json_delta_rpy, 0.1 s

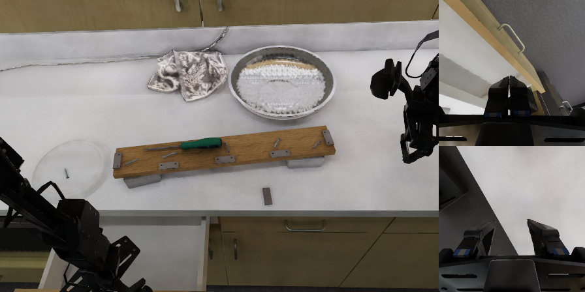R 375 -438 135, -1 0 -100, 87 -49 -1, 62. L 223 232 27, 9 25 -96, -68 73 12, 0. Camera -6 -18 715, 61 -3 -79, -13 -99 -6

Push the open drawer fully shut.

{"right": {"grip": 0.97}, "left": {"position": {"x": -8.0, "y": 0.8, "z": -7.1}, "rotation": {"roll": 0.0, "pitch": 0.6, "yaw": -0.9}}}
